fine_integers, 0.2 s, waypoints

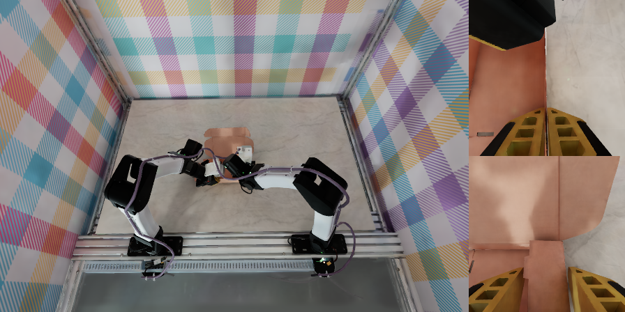R 321 -28 54, 70 5 -71, 2 -100 -5, 43. L 263 79 32, -2 -66 -75, -100 0 3, 1. Camera -162 0 963, 50 0 -86, -1 -100 -1
32126,-2796,5430,-28538,-33,-11698,4278,26297,7906,3218,18037,-17798,6513,117

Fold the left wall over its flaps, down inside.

32164,-2916,5355,-28678,36,-11585,5568,26613,8059,3149,18220,-17913,6538,0
